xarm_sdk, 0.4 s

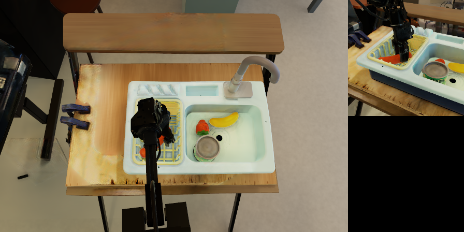R 351 11 34, -14 -20 -97, 60 76 -25, 41. Camera 145 3 766, 34 -3 -94, 0 -100 4
arm.set_servo_cartesian([350.7, 11.1, 33.7, -165.8, 0.7, 141.7])
arm.set_gripper_position(683)

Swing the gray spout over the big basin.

arm.set_servo_cartesian([362.6, 5.0, 94.7, -171.4, 2.7, 139.3])
arm.set_gripper_position(691)
